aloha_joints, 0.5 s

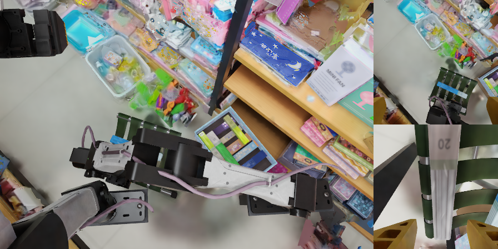R joints 76 162 112 -47 0 7, 107 206 -181, -4 -10 -99, 93 -37 0, 44. L joints 14 76 99 -83 7 12, 275 277 326, 52 1 -85, 0 -100 -1, 93. Camera -2 27 704, 28 -2 -96, -6 -100 0
[0.238, 1.324, 1.726, -1.443, 0.119, 0.210, 0.99, 1.324, 2.822, 1.955, -0.812, -0.008, 0.125, 0.47]

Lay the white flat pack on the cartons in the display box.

[0.238, 1.324, 1.726, -1.443, 0.119, 0.210, 1.00, 1.314, 2.904, 1.998, -0.767, -0.009, 0.117, 0.47]
